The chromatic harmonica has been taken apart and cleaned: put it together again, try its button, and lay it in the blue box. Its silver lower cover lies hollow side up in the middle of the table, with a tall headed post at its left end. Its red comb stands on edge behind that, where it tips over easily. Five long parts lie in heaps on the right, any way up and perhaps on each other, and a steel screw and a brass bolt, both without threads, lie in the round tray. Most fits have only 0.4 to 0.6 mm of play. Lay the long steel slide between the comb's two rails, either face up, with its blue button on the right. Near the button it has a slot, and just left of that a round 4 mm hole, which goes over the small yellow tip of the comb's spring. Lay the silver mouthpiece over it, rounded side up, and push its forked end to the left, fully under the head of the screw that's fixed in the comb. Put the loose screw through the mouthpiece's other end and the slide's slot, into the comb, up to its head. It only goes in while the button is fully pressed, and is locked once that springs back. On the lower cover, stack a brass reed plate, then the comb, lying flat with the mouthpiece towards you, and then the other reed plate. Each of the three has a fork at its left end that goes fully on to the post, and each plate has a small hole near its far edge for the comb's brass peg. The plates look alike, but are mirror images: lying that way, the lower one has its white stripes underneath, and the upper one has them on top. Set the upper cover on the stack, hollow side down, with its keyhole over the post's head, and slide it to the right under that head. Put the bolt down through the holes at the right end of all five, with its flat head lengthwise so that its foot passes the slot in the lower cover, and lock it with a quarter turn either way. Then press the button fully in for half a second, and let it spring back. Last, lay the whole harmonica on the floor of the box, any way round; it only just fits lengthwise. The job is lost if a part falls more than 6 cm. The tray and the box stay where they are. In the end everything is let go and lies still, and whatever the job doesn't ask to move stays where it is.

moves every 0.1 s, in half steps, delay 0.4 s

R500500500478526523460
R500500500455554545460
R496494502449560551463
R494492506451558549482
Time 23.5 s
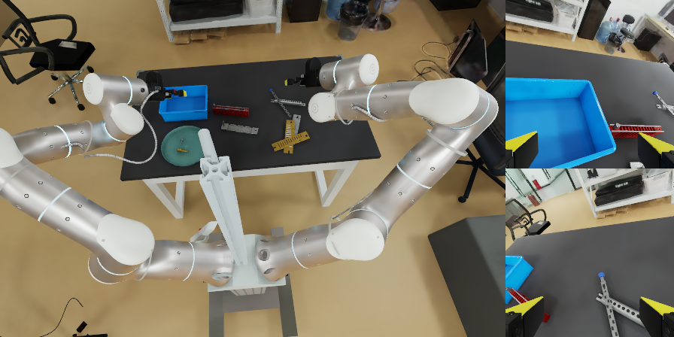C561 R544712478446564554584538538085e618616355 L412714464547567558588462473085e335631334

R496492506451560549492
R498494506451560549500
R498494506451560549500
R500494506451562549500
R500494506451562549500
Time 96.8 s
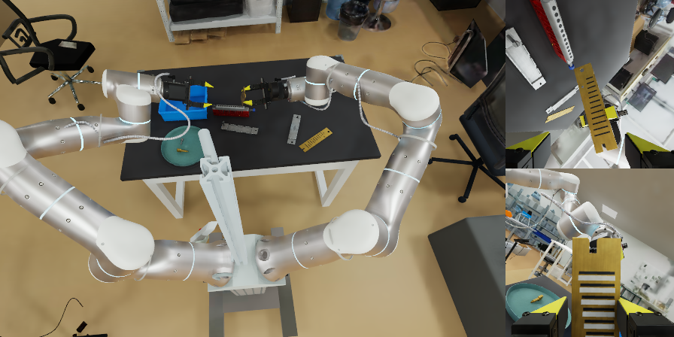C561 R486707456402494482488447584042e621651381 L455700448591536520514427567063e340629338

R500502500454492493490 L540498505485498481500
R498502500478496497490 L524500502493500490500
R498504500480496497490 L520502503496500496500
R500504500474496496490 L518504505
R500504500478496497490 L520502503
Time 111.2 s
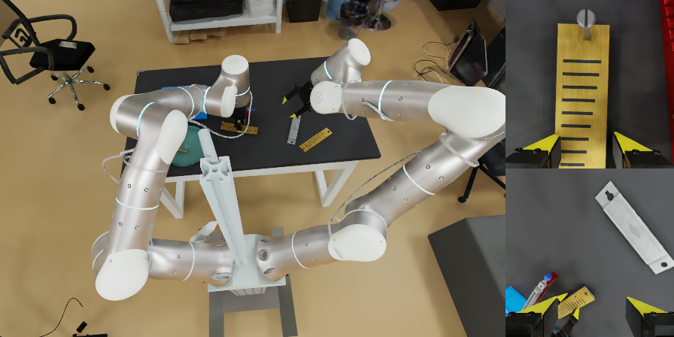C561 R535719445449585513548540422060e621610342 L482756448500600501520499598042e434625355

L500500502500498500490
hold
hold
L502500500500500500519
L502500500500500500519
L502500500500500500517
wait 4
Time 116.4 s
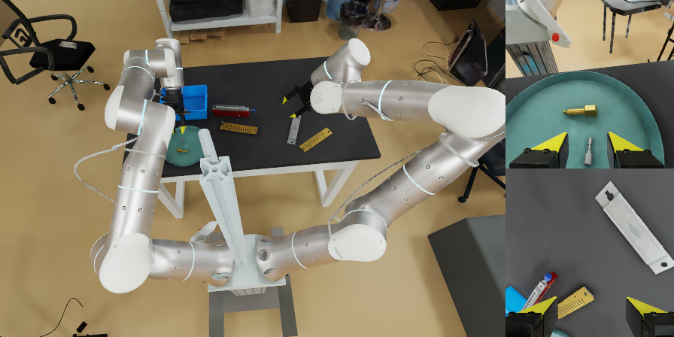C561 R535719445449585513548540422060e621610342 L412742434503572431400507503032e421639370

hold
hold
hold
L500516502504506500500
L502532502506512498500
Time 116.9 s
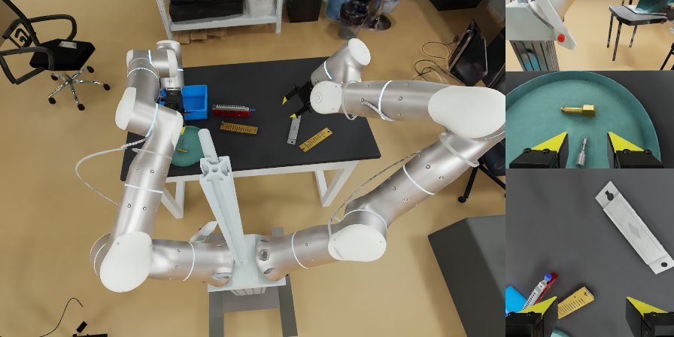C561 R535719445449585513548540422060e621610342 L411743433502570428400500497032e424644372

L508538497504512498500
L512540497504512498500e549516493
L510534497502508500500e546520495
L501530492500504506500
L500522494
L500514496
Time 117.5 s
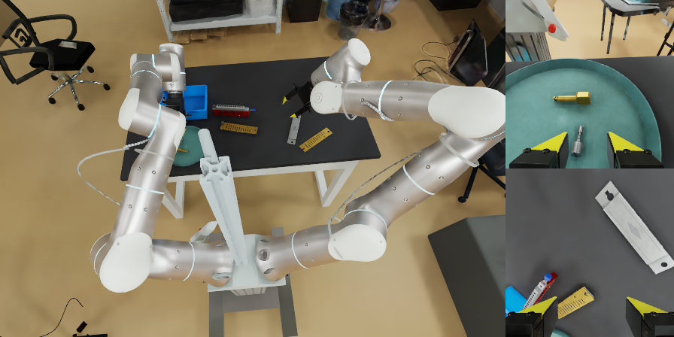C561 R535719445449585513548540422060e621610342 L411749435498573431400501504032e427645372

L500508498500500500468e516510499
L500504498500500498468e514510499
L496502496500500502482
hold
hold
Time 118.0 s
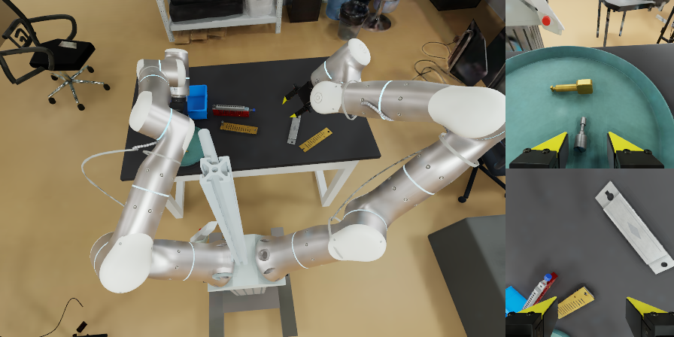C561 R535719445449585513548540422060e621610342 L411754435495573432400500507025e432648372

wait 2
L500492500
L498484500
L498464502
L498450502
L500434506e509484489
L500426506e511482487
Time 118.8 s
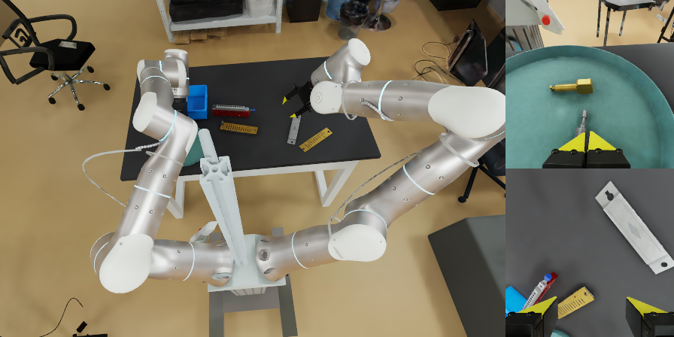C561 R535719445449585513548540422060e621610342 L411754434495573432400500507000e434648371

L495452508
L500480506
hold
hold
hold
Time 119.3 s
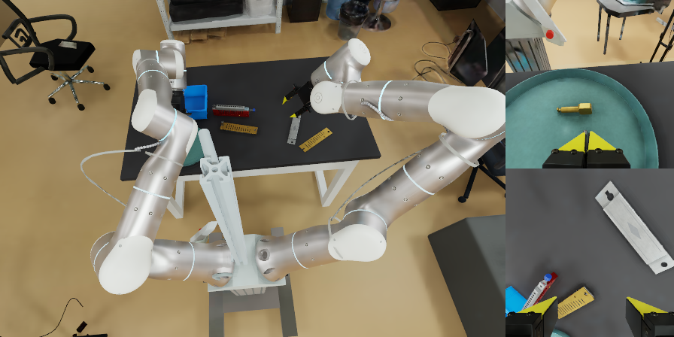C561 R535719445449585513548540422060e621610342 L411742434495573432400500507000e435645369

L500500500498500500531
L500500500500500500531
L498500502500500500522
L498500498500498500505
hold
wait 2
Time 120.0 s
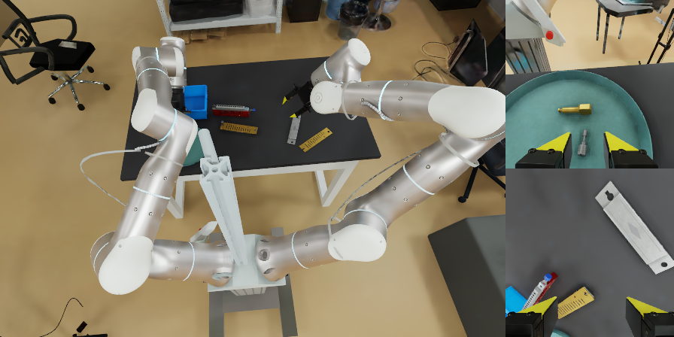C561 R535719445449585513548540422060e621610342 L411741434495573432400500507028e435644369

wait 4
L500522498496506500500
L502544494494512500500
L505562490492514501500
L507566486492512501500
L507552492494508500500
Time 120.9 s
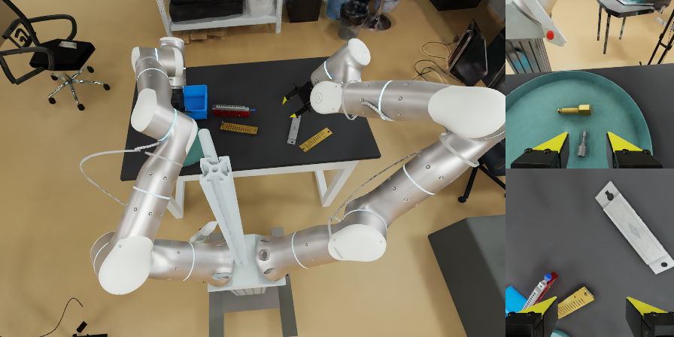C561 R535719445449585513548540422060e621610342 L411741434495573432400500507030e435645369

L504538494
L502526498
L502520498e512516501
L502512498500500500469e512512501
L496508496500500502469
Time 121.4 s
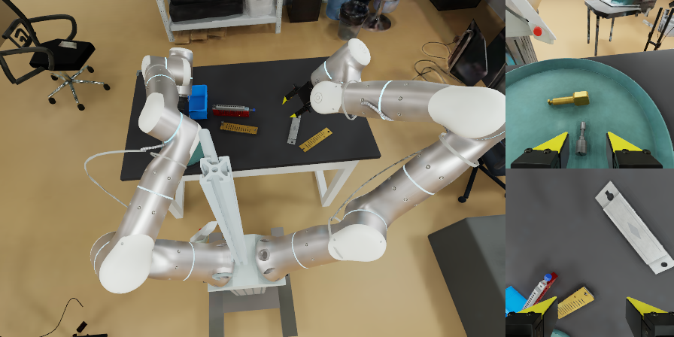C561 R535719445449585513548540422060e621610342 L411751433489570430401500515030e437650371

L498504496500500500483
L500502498500500500492
L500502498498500500492
L500502498498500500492
L500494500
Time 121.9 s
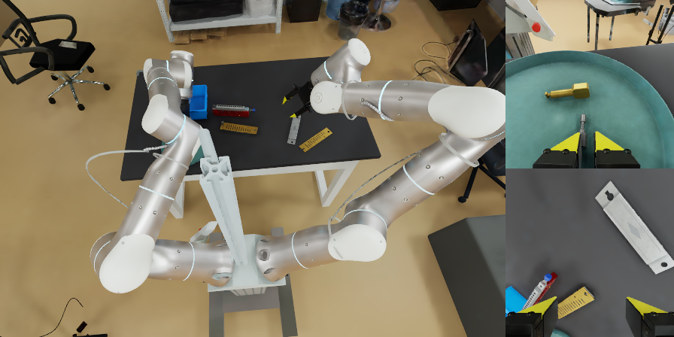C561 R535719445449585513548540422060e621610342 L411755433489570430401500515009e439653372

L498486500
L498466502
L500448504
L500432506
L502424506
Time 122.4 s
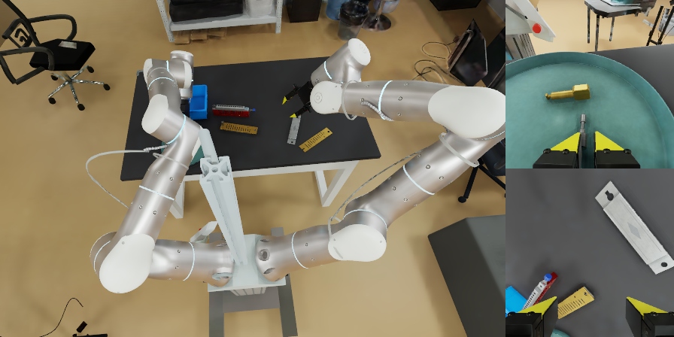C561 R535719445449585513548540422060e621610342 L411755432489570429401500515009e439652371

L501450508
L501478508
L500494502
hold
hold
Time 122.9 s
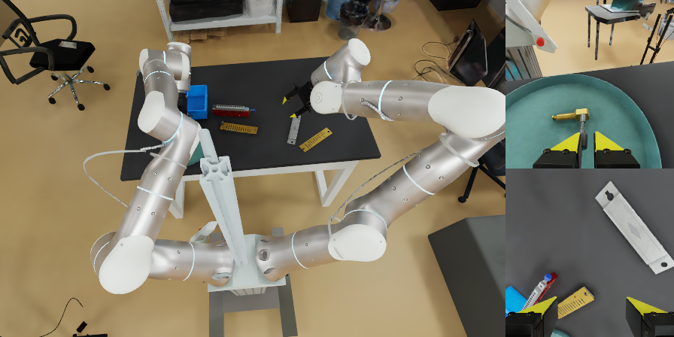C561 R535719445449585513548540422060e621610342 L411743432489570429401500515009e438648370

R500500500518468495460
R500500500537436490460
R498498500541428491460 L506500502503506486492
R498498500543430491472 L512500503506512470492
R500498502543430491485 L520496503508512464492
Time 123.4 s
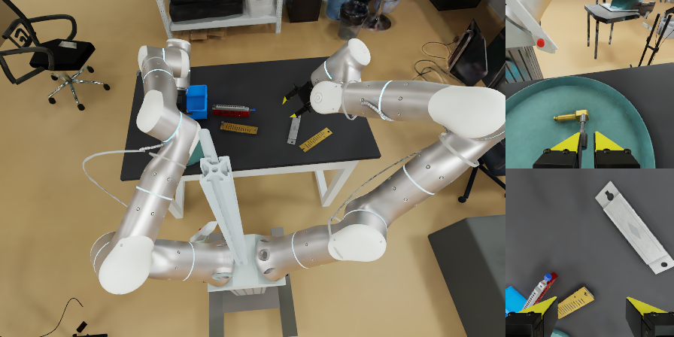C561 R535720445449585512553542426054e621610342 L411741433489570429401500515009e437647369

R498500498543428491500 L526492506510512465492
R498500498541428491500 L537488510510512465492
R498498498543428491500 L545488513510512465492
R500498500543430491500 L551488517512514465492
R500500498541430491500 L555486518512514467492
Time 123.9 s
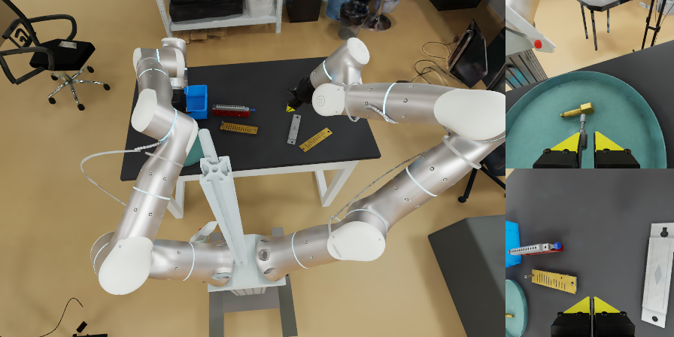C561 R535719445449585512586552495000e625613343 L413741434497575433405518525009e435643368

R490510505530448498500 L563484520514514467492
R479516515520466505500 L567484522514516467492
R464532528514472507500 L565484520514514471492
R452542533512476507500 L561486520514512475492
R456540531510482505500 L549488513511510481492e484484493
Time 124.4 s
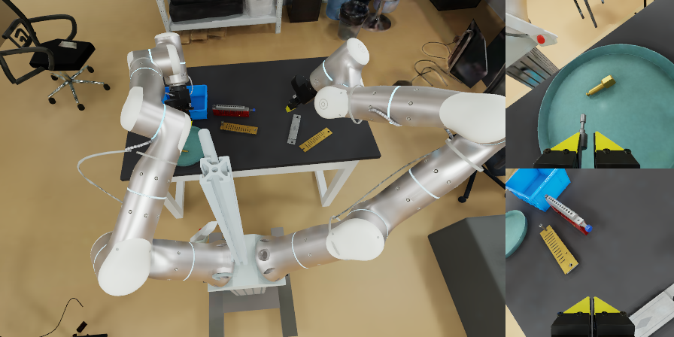C561 R535719445449585512571533562000e629616343 L423739438510579440417540538009e432637366

R456542529510482503500 L547490513509510481492e484486495
R452542535510482505500 L553488515511510479492
R448548537510482505500 L553490519511510479492
R466532524506490502500 L536492508507506488492
R464532524506490502500 L535494510507506488492
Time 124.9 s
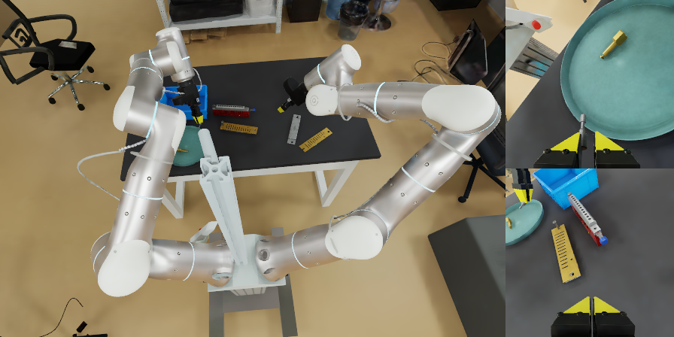C561 R527727451442581511549524584000e624620354 L437736444523583449434552555009e429633364

R456536533512484505500 L545492515511510485492
R448550537510482507500 L555490518513512481492
R465536520504490504500 L538492508509508489492
R466530524508488505500 L539492511509508487492
R456534533516480507500 L553492517515512481492
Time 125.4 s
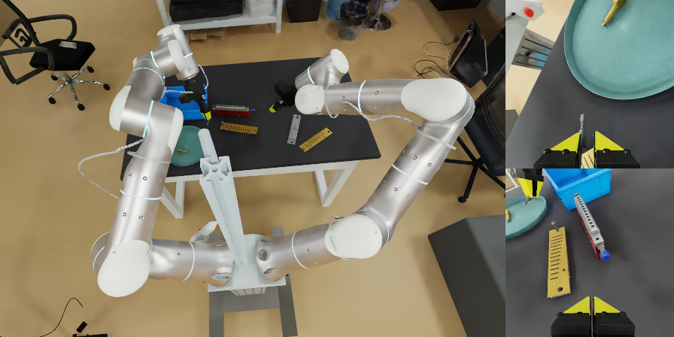C561 R517735459438578510536517592000e618627366 L447734448531583454446555564009e428632363

R456540531512482507500 L553492515513510483492
R465534522514480507500 L559490514515512481492e488492497
R471524518520476507500 L567490522522514477492e486492497
R481514511512486507500 L551490511511510483492
R492508503 L550492509513510485500
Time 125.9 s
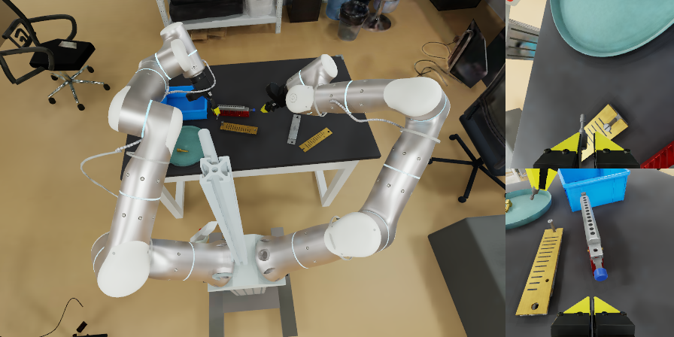C561 R508743466433574508521508597000e614636376 L457732453538584461460553575009e428631362

R496500502 L559492522521514479500
R496500500 L567492518524516477500
R500500500 L500500500500500500500
L500500500500500500500
L499498516508504497500
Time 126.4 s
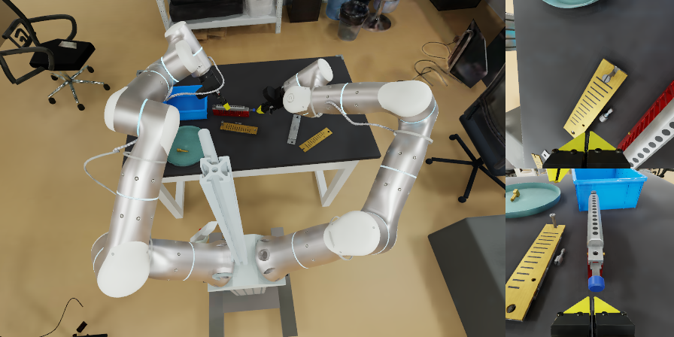C561 R504748469430571507509500600000e614645381 L469730459547583470477545586000e426630362

L510500503
L504502498
hold
hold
L502502498
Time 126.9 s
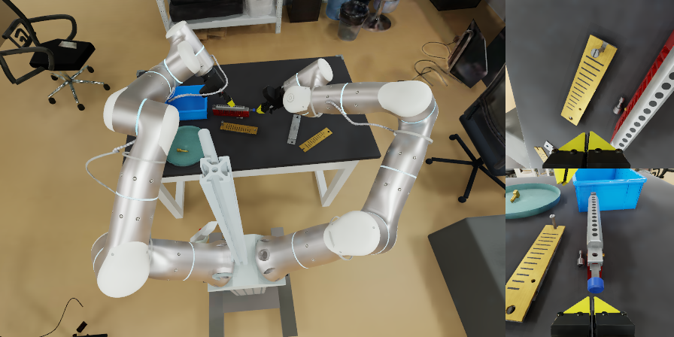C561 R503747469430571507509499600000e614645381 L473729461551582474484539591000e426630362

L502502498
R500500500500500500536
R500500500500500500536
R500500500500500500526
R500500500500500500507
hold
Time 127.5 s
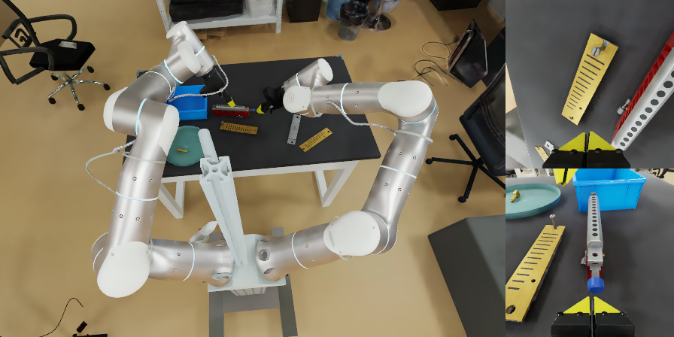C561 R503747469429571507509500600005e614645381 L474729461551582473484539590000e426630362

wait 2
R482504503 L500502500523534487531
R464506506 L500502500544570477531
R448510505 L502496500548578473522
R446512502 L502492506550578471505
R450514505 L502488506550578471500
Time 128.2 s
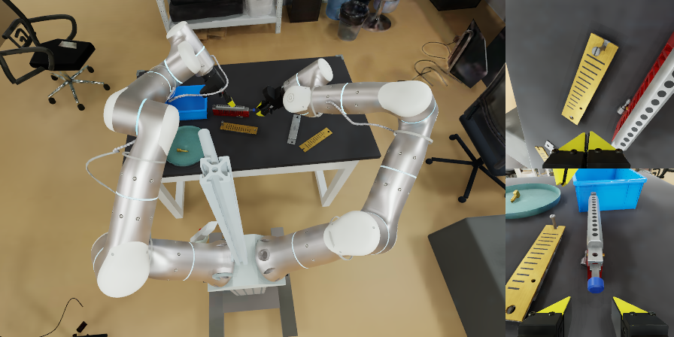C561 R503747469429571507509500600035e614645382 L474729461550582473490536593004e426630362

R452514505 L502490504548578471500e447498511
R470508504 L502490506548578471500e443498510
R488504501 L503486508548578469500
R500502502500502498465 L499486508550576471500
R500502502500502498465 L502488506550578471500
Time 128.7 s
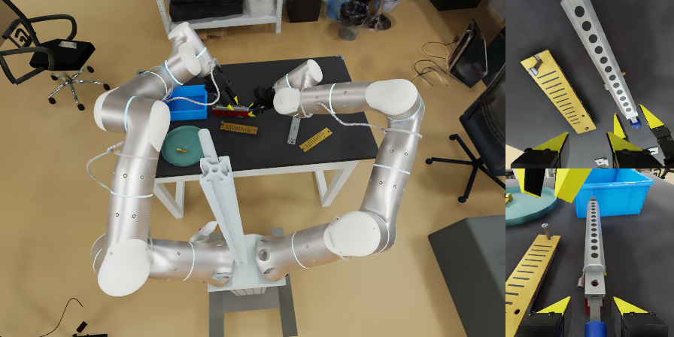C561 R492749470429570507509500600035e607647386 L474731460549583473562488577030e419629363

R500502504500496500478 L502490502548578471500
R500502506500492500482 L500492504548578471500e445506508
R501500520500488500482 L500492504548578471500e441508508
R500500528500484500482 L502488504548576469500
R502500538500482502490 L500490504548578469500
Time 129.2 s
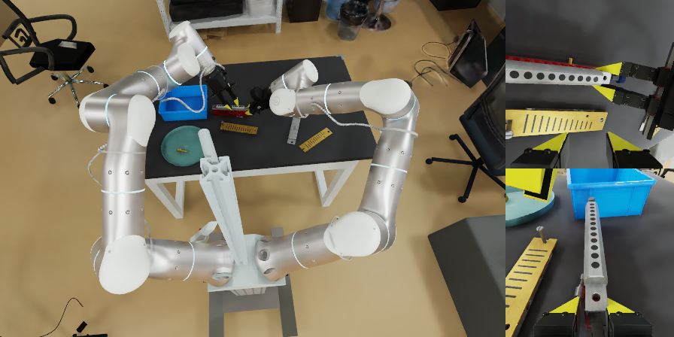C561 R490750471430571506509499600018e603648387 L474730460549583473586449500030e409630365

R501500542500482502490 L498492502548578471500
R501500540500488500490 L500496504532550494500
R502502536500492500490 L500498504519520519500
R501502520500496500518 L508498507520518527500
R501502512500500502518 L515500509520520529500
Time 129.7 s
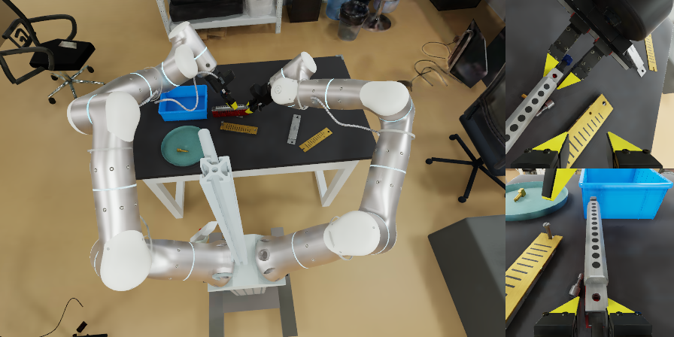C561 R489750474430571495492500600018e604653389 L474730461550583473539451422030e399631367

R528498506500500500515 L515506509518520531500
R554492506 L517512509518520531500
R573486513 L519514509518520531500
R577484517 L520516507516520533500
R577490515500504500464 L521516509514518531500
